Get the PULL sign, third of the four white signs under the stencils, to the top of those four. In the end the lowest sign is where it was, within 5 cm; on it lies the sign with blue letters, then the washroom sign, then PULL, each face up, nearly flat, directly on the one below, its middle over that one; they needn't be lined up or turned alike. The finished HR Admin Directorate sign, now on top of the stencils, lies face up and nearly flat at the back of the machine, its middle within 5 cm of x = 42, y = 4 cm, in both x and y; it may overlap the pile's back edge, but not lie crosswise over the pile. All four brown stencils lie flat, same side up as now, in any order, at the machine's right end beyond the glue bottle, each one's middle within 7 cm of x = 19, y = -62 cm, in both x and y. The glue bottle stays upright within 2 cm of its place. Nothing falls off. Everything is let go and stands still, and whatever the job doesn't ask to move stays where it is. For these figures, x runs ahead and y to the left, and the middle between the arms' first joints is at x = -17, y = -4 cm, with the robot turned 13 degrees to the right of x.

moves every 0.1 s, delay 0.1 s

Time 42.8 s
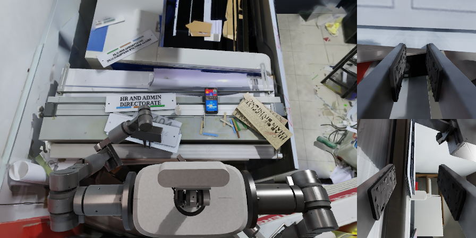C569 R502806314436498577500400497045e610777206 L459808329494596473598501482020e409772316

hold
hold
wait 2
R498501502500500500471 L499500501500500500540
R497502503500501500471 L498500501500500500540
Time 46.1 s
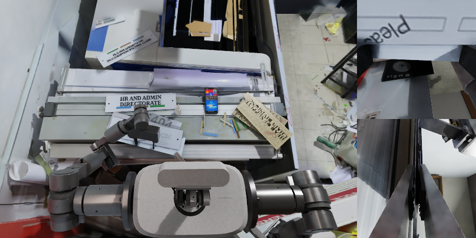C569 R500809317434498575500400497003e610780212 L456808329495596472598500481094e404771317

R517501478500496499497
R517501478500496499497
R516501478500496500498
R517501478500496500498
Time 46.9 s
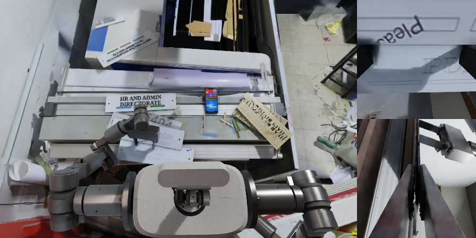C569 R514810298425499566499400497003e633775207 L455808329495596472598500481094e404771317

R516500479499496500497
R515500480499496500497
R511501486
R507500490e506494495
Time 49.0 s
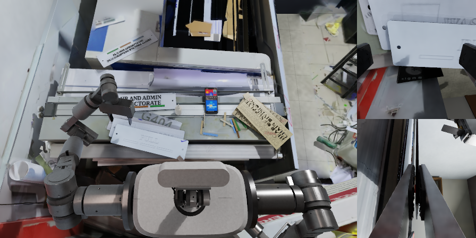C569 R500802316435500576499400498003e613778208 L422776357496598482598500481094e375741335

R487508516 L461485526504500499500e463473497
R493510509 L471488518503500499500
R498510504 L482493511502500500500
R499507501 L492497506
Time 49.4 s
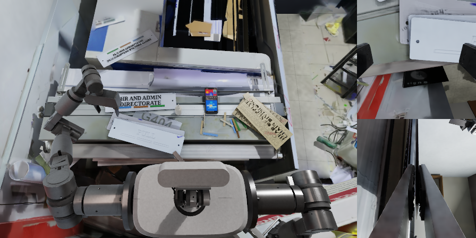C569 R496806320436499576500400498003e606780212 L410771365497599486598500481094e364734334

R500504501 L498499502
R500502501501501500516
R500500500501501500516 Le496497499
R500500500500500500505 Le496497499
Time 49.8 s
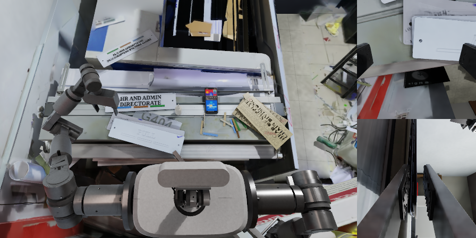C569 R496807321436498577500400497018e605780212 L409771366497599486598500481094e363733334

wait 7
R502501497
R505501494
R509501488
R513501483499501499500
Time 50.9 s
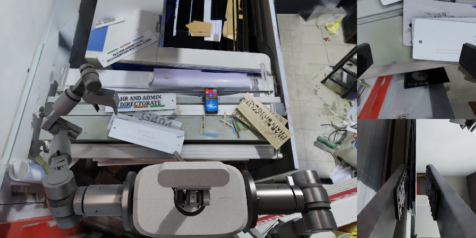C569 R498807318436497577500400497018e607779210 L409771366497599486598500481094e363732334

R518498478499501499540
R521495475500500499540
R522494473500500499540
R522491472500500500535
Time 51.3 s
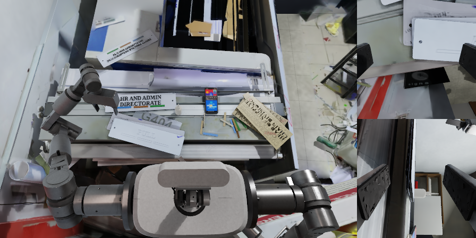C569 R507805308437499577499400497074e613774202 L409771366497599486598500481094e363732334

R516493478500500500520
R511496486
R505498494
R501500498
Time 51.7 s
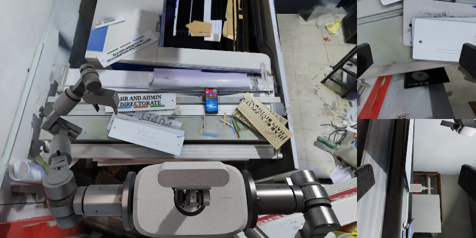C569 R512802302437499577499400497094e618770196 L409771366497599486598500481094e363732334

hold
hold
hold
hold
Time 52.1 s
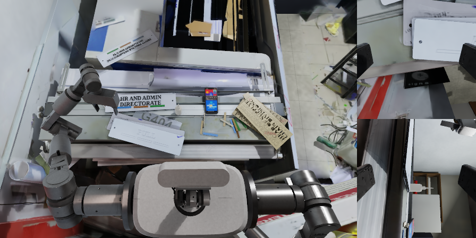C569 R512802302437499577499400497094e619769196 L409771366497599486598500481094e363732334

hold
hold
hold
hold
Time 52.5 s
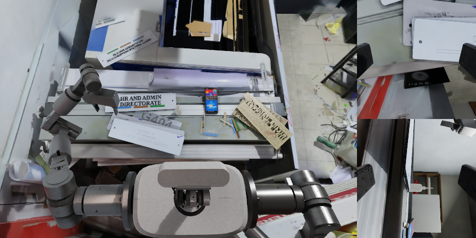C569 R512802302437499577499400497094e619769196 L409771366497599486598500481094e363732334

hold
hold
hold
hold
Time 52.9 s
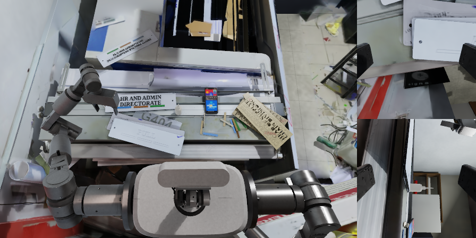C569 R512802302437499577499400497094e619769196 L409771366497599486598500481094e363732334

done
